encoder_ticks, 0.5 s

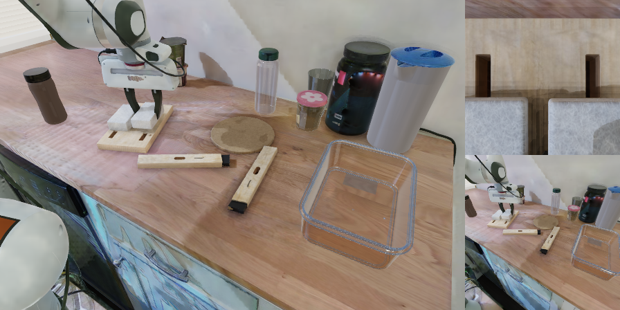R joints 24 9 0 -122 -2 132 50, 514 229 51, -1 0 -100, 36 -93 0, 49. Camera 1 -349 468, 68 40 -62, 49 -87 -1
2320,2153,2051,657,2023,3551,2616,49

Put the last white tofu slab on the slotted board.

2319,2162,2050,651,2022,3567,2613,60
